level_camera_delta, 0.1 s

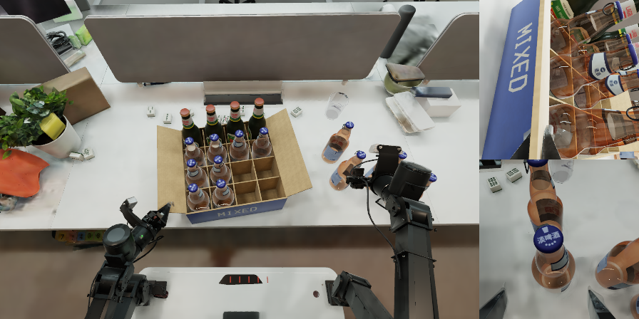R 380 669 333, 5 64 76, 100 0 -6, 62. L -224 742 242, 40 37 84, 56 -82 9, 4. Camera 896, 0 87 48, 100 0 0

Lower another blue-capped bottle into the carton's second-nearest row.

R501511515500500500501 L500500500500500500496
